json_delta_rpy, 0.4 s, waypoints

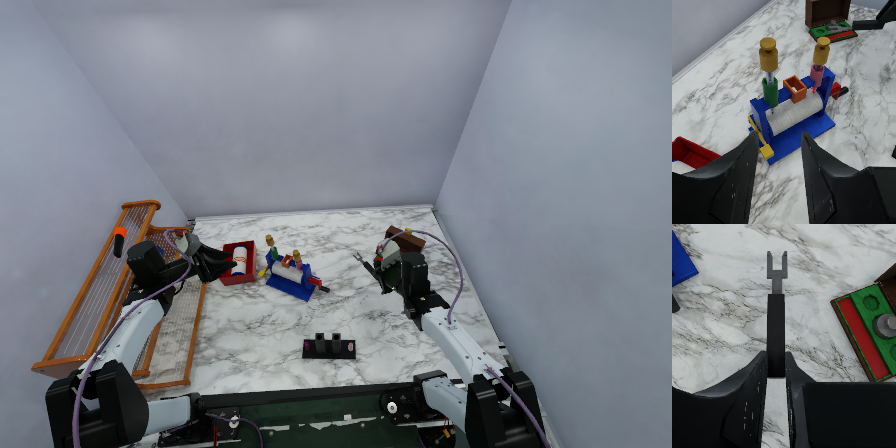R 335 -219 147, 80 41 -44, 48 -88 7, 15. L 359 214 251, 49 -87 -8, -87 -50 0, 33. Camera -111 -68 879, 67 -4 -74, -8 -100 -2

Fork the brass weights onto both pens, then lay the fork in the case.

{"right": {"position": {"x": 68.1, "y": -119.5, "z": -49.1}, "rotation": {"roll": -1.1, "pitch": -6.1, "yaw": 20.7}, "grip": 0.00}, "left": {"position": {"x": -0.1, "y": 0.0, "z": -0.1}, "rotation": {"roll": 0.0, "pitch": 0.0, "yaw": -0.1}, "grip": 0.40}}
